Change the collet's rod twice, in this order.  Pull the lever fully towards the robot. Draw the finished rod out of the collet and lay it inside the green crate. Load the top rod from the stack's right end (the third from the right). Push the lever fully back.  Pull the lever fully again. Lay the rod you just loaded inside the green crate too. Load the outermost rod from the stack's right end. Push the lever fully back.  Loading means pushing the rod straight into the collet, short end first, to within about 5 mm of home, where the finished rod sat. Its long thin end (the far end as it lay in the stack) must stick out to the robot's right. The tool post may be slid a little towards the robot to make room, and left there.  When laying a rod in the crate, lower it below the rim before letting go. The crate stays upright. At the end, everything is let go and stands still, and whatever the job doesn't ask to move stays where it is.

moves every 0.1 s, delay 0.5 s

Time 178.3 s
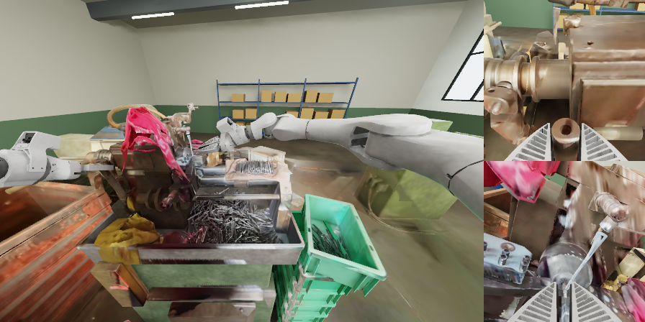C527 R450561405409538517500459591013e582534322 L365567375502549587600500497030e380539220 E500527

L497500500
L497500499
L497500499
L497500500
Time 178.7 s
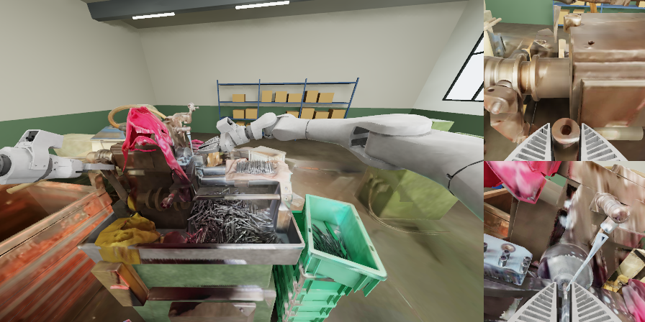C527 R450561405409538517500459591013e582534322 L365568376502551586600500497030e379537222 E500527

L497500500
L497500499500500501516
L497500499500500501516
L497500500500499500515
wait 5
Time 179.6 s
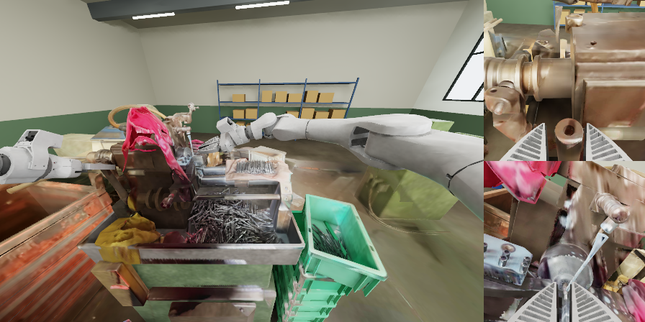C527 R450561405409538517500459591013e582534322 L364567376501551586600501498043e379537222 E500527

hold
L501490485
L500479470
L502477463
L502479462
L502480461e509489472
L502480462e510483470
